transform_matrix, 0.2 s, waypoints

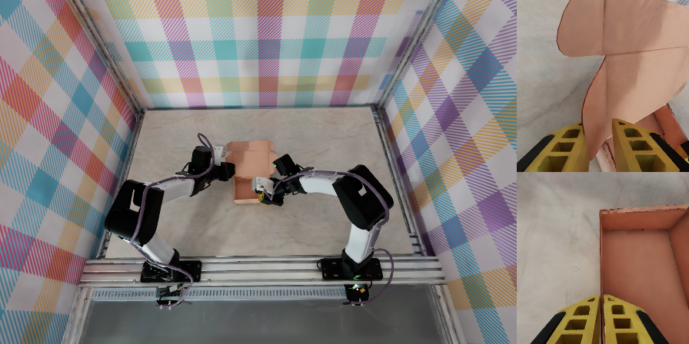R 257 -4 38, -3 69 -73, 100 3 -1, 1. L 372 114 81, 57 -52 -63, -34 -85 40, 18. Camera -162 0 963, 50 0 -86, -1 -100 -1
right matrix: -0.016 0.999 -0.029 0.257 0.728 0.031 0.685 -0.004 0.686 -0.010 -0.728 0.038; gripper: 0.001
left matrix: 0.748 -0.341 0.570 0.372 0.010 -0.852 -0.523 0.114 0.664 0.397 -0.634 0.081; gripper: 0.018

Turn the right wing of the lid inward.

right matrix: -0.015 0.999 -0.030 0.257 0.728 0.031 0.685 -0.004 0.685 -0.011 -0.728 0.039; gripper: 0.000
left matrix: 0.748 -0.176 0.640 0.375 0.039 -0.951 -0.308 0.108 0.663 0.255 -0.704 0.086; gripper: 0.013
